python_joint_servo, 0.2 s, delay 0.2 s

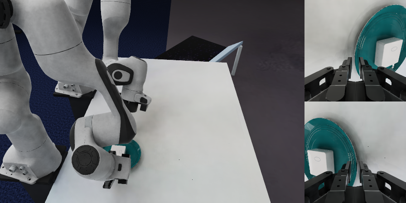R joints 22 8 -34 -162 66 144 -119, 292 -266 34, 1 47 -88, 0 -88 -47, 14. L joints 12 26 -52 -149 -62 169 -17, 290 -77 35, -18 -49 -86, -1 -87 49, 14. Camera 482 -734 792, -7 76 -65, 100 10 0
right.servo_j([0.376, 0.147, -0.595, -2.835, 1.145, 2.515, -2.083])
right.gripper.move(0.014)
left.servo_j([0.201, 0.459, -0.915, -2.598, -1.074, 2.956, -0.305])
left.gripper.move(0.014)

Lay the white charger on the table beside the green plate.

right.servo_j([0.361, 0.088, -0.624, -2.852, 1.042, 2.511, -2.025])
right.gripper.move(0.023)
left.servo_j([0.230, 0.369, -0.934, -2.625, -1.089, 2.889, -0.316])
left.gripper.move(0.023)
